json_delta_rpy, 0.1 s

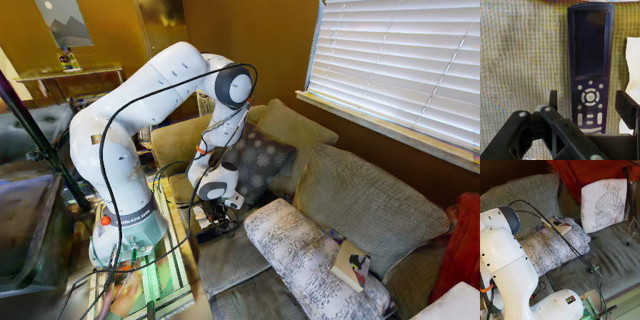R 268 75 -286, -21 1 -98, 4 100 1, 63. Camera 98 -479 517, 38 71 -59, 88 -47 -1

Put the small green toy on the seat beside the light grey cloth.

{"arm": {"position": {"x": 3.2, "y": -14.2, "z": 3.5}, "rotation": {"roll": -0.4, "pitch": -0.2, "yaw": -2.0}, "grip": 0.57}}
